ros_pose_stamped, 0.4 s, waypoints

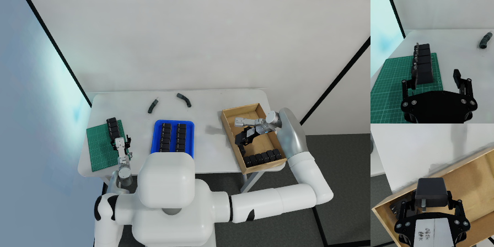R 411 -352 159, 14 38 -91, 98 -18 8, 56. L 429 325 103, 94 30 -19, 28 -95 -11, 69. Camera -164 -40 1218, 53 0 -85, 0 -100 0
right_pose: {position: {x: 0.4107, y: -0.3517, z: 0.1594}, orientation: {x: -0.745, y: -0.634, z: -0.182, w: 0.101}}
right_gripper: {position: 0.0561}
left_pose: {position: {x: 0.4293, y: 0.3248, z: 0.1034}, orientation: {x: -0.766, y: -0.074, z: -0.624, w: 0.134}}
left_gripper: {position: 0.0694}

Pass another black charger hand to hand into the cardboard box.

right_pose: {position: {x: 0.4020, y: -0.3893, z: 0.1463}, orientation: {x: -0.673, y: -0.731, z: -0.110, w: -0.006}}
right_gripper: {position: 0.0419}
left_pose: {position: {x: 0.4238, y: 0.3503, z: 0.0921}, orientation: {x: -0.787, y: -0.115, z: -0.596, w: 0.116}}
